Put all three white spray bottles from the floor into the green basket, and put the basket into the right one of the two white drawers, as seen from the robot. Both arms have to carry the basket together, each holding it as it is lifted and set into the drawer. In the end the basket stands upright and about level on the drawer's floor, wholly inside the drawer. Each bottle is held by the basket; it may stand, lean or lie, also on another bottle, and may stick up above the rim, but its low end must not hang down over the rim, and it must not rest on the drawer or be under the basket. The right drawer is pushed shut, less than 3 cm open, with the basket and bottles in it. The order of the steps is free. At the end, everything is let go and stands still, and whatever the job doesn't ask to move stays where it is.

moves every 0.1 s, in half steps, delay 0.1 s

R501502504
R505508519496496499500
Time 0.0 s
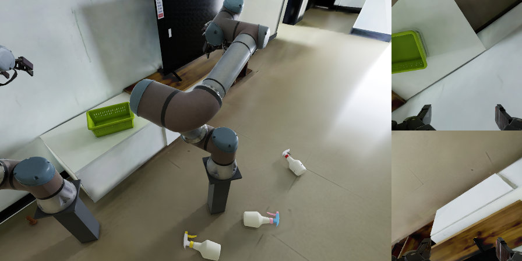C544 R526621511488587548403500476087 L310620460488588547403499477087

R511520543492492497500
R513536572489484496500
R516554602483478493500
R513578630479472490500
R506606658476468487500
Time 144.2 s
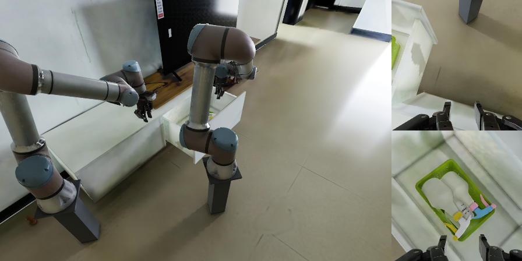C544 R538713556486599506484492598047 L434696476511599494459499409036

R512504490500510502500
R544514461498538510500
R579526421498574520500
R607538381496610532500
R616542354495632540500
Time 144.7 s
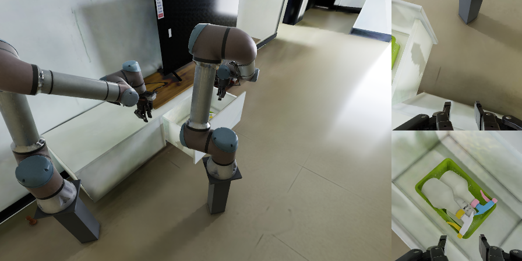C544 R542714552484598507498492600047 L434696476511599494459499409036

R604542350494634542500
R580532374496612536500
R550522414498578524500
R528514448499548514500
R513508472499524508500
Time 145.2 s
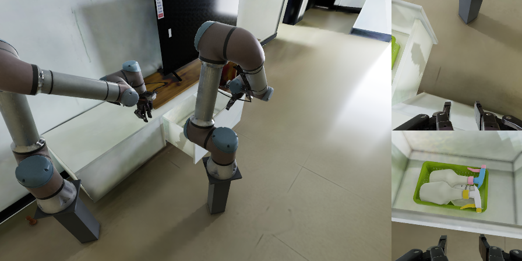C544 R557719533474595518556500583047 L434696476511599494459499409036

R504504487499512504500
R501502492
hold
hold
hold
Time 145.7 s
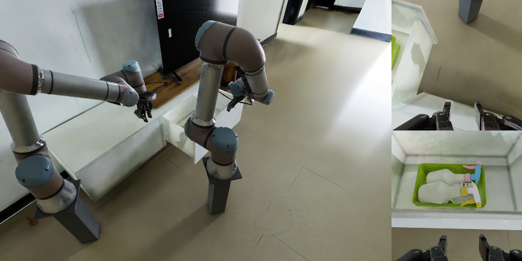C544 R558720531473594520562501578047 L434696476511599494459499409036

hold
R498514500
R500524500
R500536500
R500546500
R500546500
R495548503
R491548504
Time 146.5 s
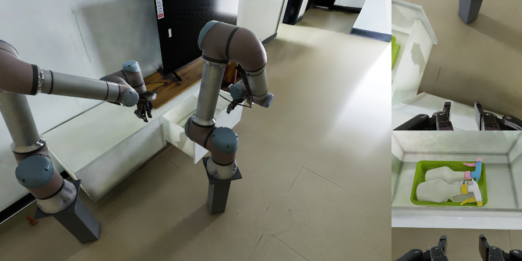C544 R558725531473594520563501578047 L434696476511599494459499409036

R488548508
R484548509
R486542510
R479532514
R472522519
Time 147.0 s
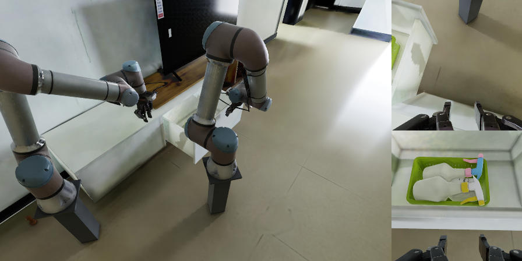C544 R557731532473594521563501578047 L434696476511599494459499409036

R467514525
R464508528
R464506530
R462504530
R462504532
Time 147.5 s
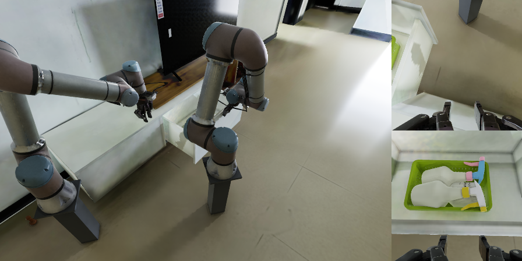C544 R553733535473594520563501578047 L434696476511599494459499409036

R460502531
R460502531
R462502530
R460502531
R460502531
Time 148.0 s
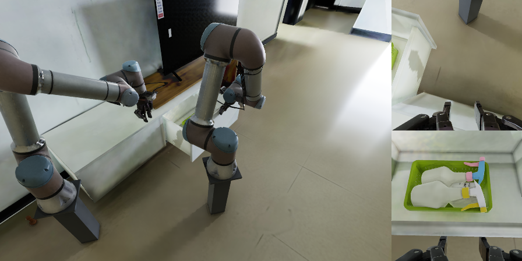C544 R547734540473594520563501578047 L434696476511599494459499409036

R460502531
R460502531
R462502530
R462502530
R460502531
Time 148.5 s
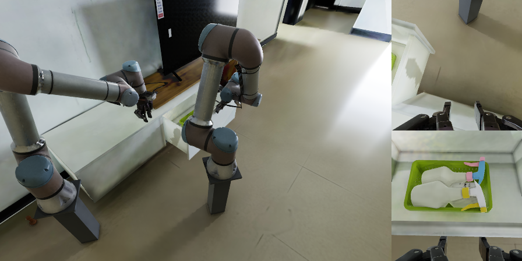C544 R541734544473594520563501578047 L434696476511599494459499409036

R460502531
R460502531
R460502529
R462502530
R460502531
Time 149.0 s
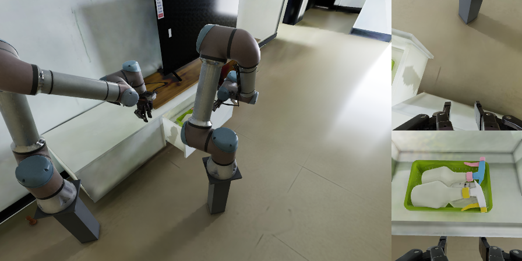C544 R536734549473594520563501578047 L434696476511599494459499409036

R460502531
R460502531
R460502531
R460502531
R460502531
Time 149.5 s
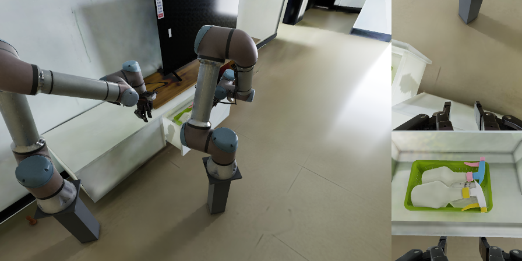C544 R530734553473594520563501578047 L434696476511599494459499409036

R460502531
R460502531
R462502530
R462502530
R460502529
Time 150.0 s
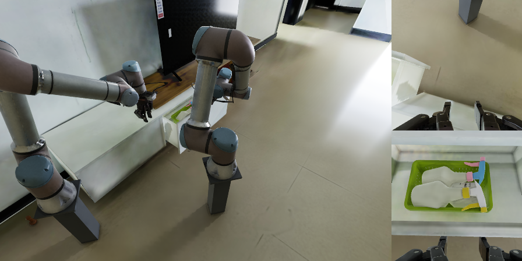C544 R525734558473594520563501578047 L434696476511599494459499409036

R460502531
R460502531
R460502529
R460502529
R460502529
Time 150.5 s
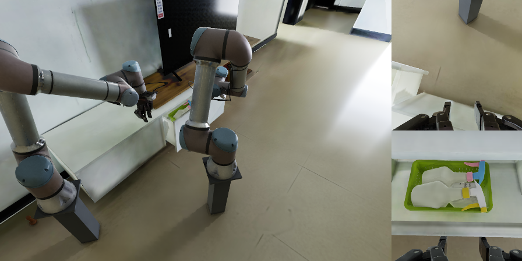C544 R519734562473594520563501578047 L434696476511599494459499409036

R460502531
R458502531
R460502529
R460502529
R460504529
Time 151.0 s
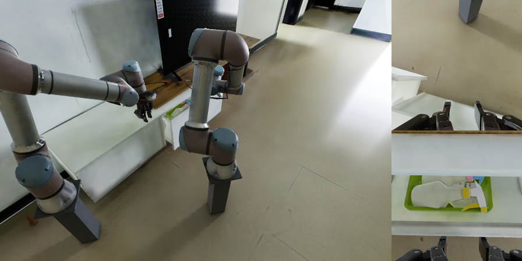C544 R514734566473594520563501578047 L434696476511599494459499409036

R460504531
R458504531
R460504529
R460502529
R460502529
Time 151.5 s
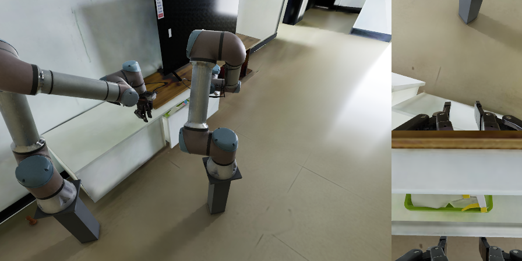C544 R508734571473594521563501578047 L434696476511599494459499409036

R460502529
R458502531
R460504529
R462504528
R465504524
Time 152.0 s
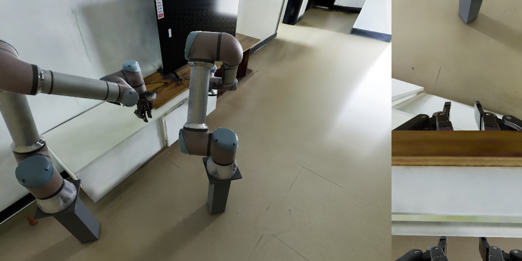C544 R503734575473594520563501578047 L434696476511599494459499409036

R472504519
R477504516
R481502513
R484502509
R496498501
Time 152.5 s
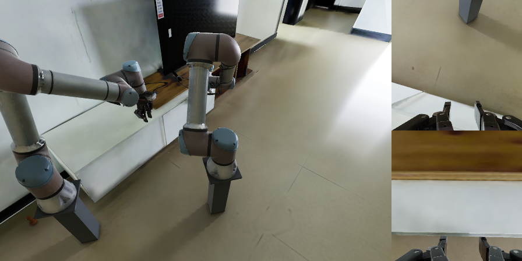C544 R498734579473594520563501578047 L434696476511599494459499409036

R505494493
R513490486
R517488485
R521480484
R522476482
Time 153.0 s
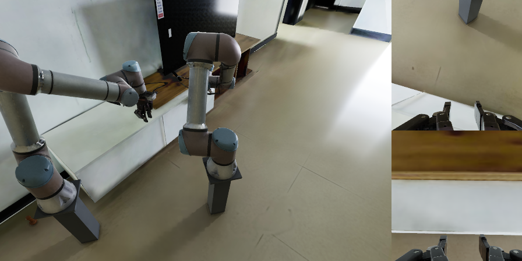C544 R499733578473594520563501578047 L434696476511599494459499409036

R524470480
R524468480
R526466478
R524466480
R519474485
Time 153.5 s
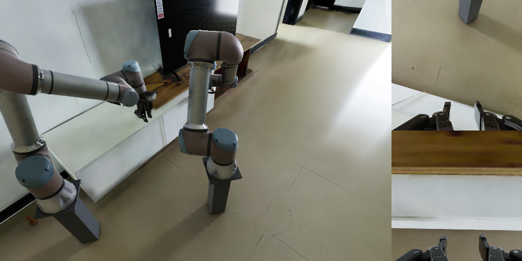C544 R503728575473594520563501578047 L434696476511599494459499409036

R512484490
R507490493
R503496496
hold
hold
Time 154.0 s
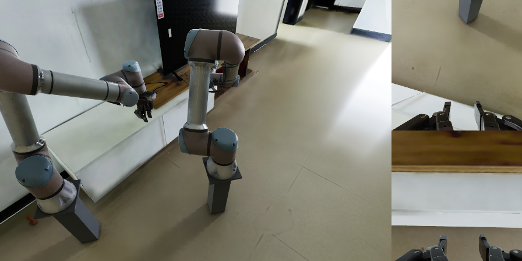C544 R505726574473594520563501578047 L434696476511599494459499409036

hold
hold
hold
hold
hold
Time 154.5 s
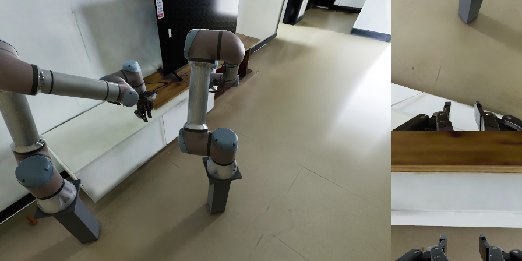C544 R505726573473594520563501578047 L434696476511599494459499409036

hold
hold
hold
hold
hold
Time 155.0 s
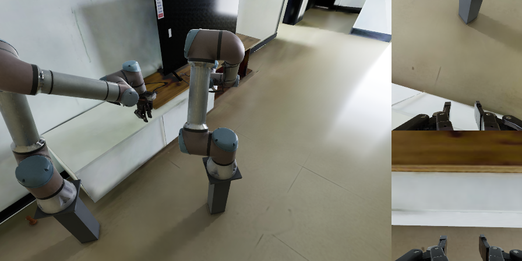C544 R505726573473594520563501578047 L434696476511599494459499409036

done
